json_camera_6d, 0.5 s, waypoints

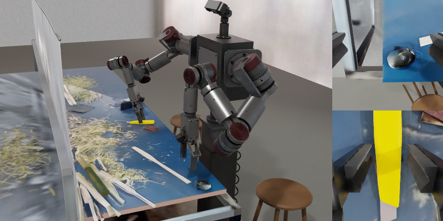R -139 55 2239, 27 94 18, -19 24 -95, 40. L 84 205 1486, -1 93 37, -34 -35 88, 82. Camera 841, 0 -94 -34
{"right": {"position": [-0.139, 0.055, 2.239], "rotation": [0.942, -0.227, -0.247, -0.193, 0.237, -0.952], "gripper": 0.040}, "left": {"position": [0.084, 0.205, 1.486], "rotation": [-0.942, 0.114, -0.317, -0.337, -0.347, 0.875], "gripper": 0.082}}

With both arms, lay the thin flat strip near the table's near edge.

{"right": {"position": [-0.139, 0.028, 2.230], "rotation": [0.942, -0.226, -0.247, -0.193, 0.236, -0.952], "gripper": 0.046}, "left": {"position": [0.084, 0.205, 1.485], "rotation": [-0.941, 0.114, -0.318, -0.338, -0.345, 0.876], "gripper": 0.082}}
